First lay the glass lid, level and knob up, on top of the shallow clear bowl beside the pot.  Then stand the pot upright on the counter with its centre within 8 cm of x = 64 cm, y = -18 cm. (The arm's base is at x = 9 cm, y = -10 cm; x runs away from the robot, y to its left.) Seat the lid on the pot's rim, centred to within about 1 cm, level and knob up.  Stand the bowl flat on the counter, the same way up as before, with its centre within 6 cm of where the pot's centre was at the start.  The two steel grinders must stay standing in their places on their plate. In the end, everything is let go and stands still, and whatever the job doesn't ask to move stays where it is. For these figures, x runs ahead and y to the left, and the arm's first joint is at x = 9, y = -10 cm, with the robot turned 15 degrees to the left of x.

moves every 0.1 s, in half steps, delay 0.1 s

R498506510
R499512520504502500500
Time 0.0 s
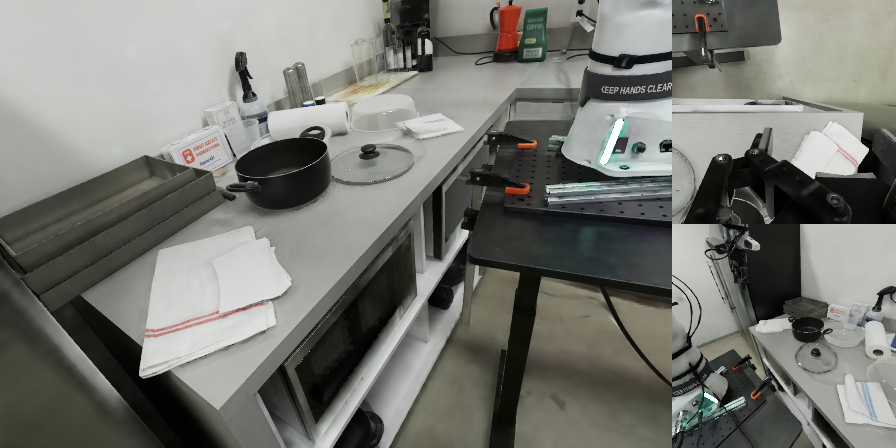C533 R513505389499594465447470421088e628418388

R495526544506502502500
R494538566510504504500
R491556594514504504500
R492568614518504503500
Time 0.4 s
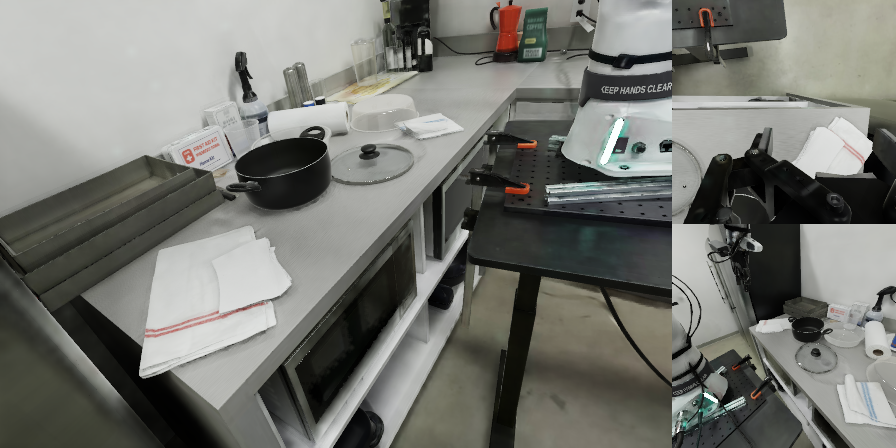C533 R513509394498594467445472421088e627417388

R488578632520504505500
R489586644522506505500
R487590650524506505500
R489592652524506505500
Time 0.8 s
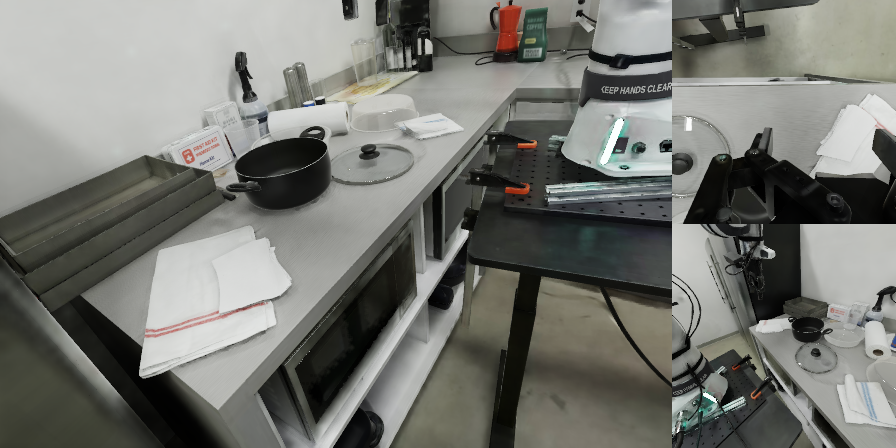C533 R511519413494597477442478421088e622416390

R487592650524504505500
R487592650524504503500
R487592652524504503500
R485594653524506503500
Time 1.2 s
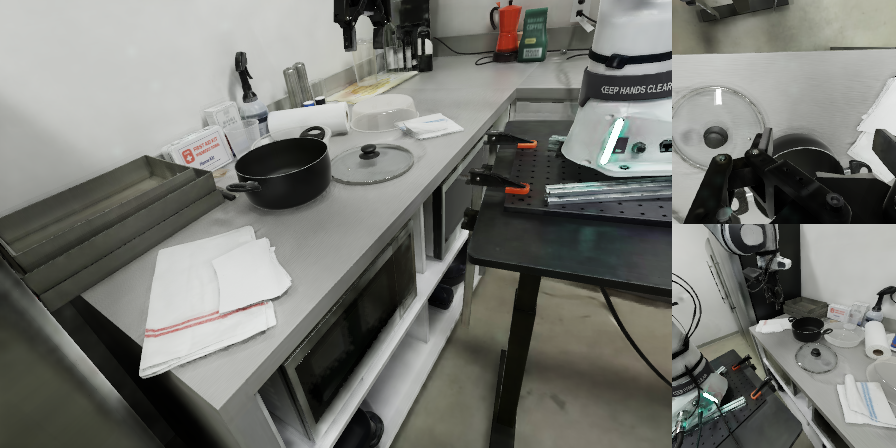C533 R510534437490599491439487422088e610415395

R485596653522506503500
R485596653522504503500
R483600647520504503500
R478602641520502503500
